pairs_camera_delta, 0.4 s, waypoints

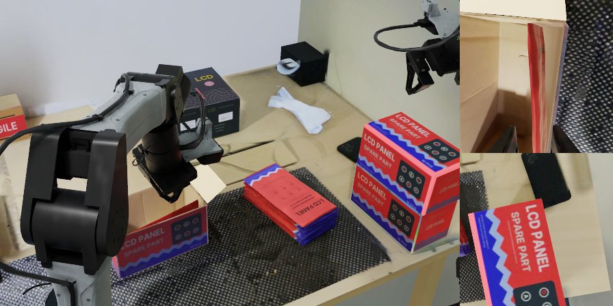R 361 -124 968, -14 46 88, 95 -19 25, 98. L -105 67 956, 1 61 79, 58 64 -50, 23. Camera 779, 0 -81 -59

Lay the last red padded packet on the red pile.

R: position x=+0 y=+0 z=+0 rotation rx=+0.1 ry=+0.0 rz=+0.0 | L: position x=-24 y=+38 z=+42 rotation rx=-15.4 ry=-3.8 rz=+0.1 grip=-1
